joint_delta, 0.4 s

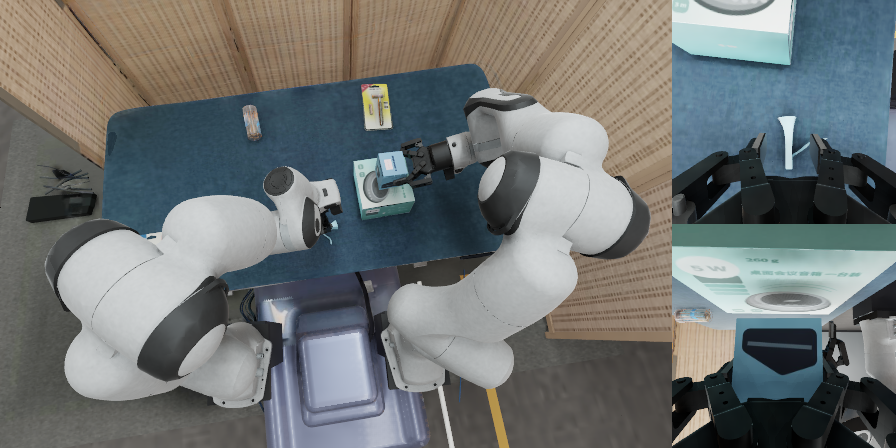R joints -39 23 15 -126 52 96 -15, 450 -232 171, -7 94 -34, -100 -8 0, 67. L joints -22 3 -18 -155 -42 167 35, 344 -26 100, 5 -27 -96, -98 -17 0, 43. Camera 20 -35 1074, 30 -2 -95, -8 -100 -1

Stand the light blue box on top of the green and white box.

R501507500505498503499461 L499508499503497505502500
